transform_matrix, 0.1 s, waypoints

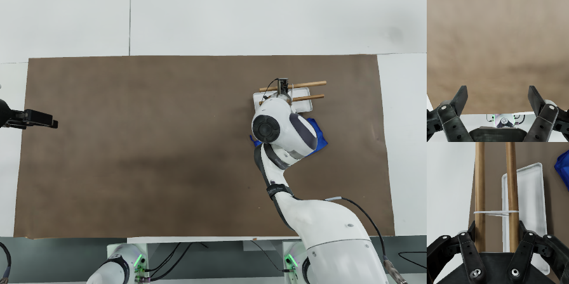R 696 -271 139, 52 -42 -75, -84 -7 -54, 66. L 553 479 322, -4 -5 -100, 0 -100 5, 89. Camera 448 -3 870, 9 0 -100, -2 -100 -1
right matrix: -0.171 -0.839 0.516 0.696 -0.905 -0.073 -0.418 -0.271 0.389 -0.538 -0.748 0.139; gripper: 0.066
left matrix: 0.999 0.003 -0.041 0.553 0.001 -0.999 -0.047 0.479 -0.041 0.047 -0.998 0.322; gripper: 0.089

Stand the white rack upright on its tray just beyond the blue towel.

right matrix: -0.163 -0.836 0.523 0.694 -0.903 -0.086 -0.420 -0.272 0.396 -0.541 -0.742 0.121; gripper: 0.025
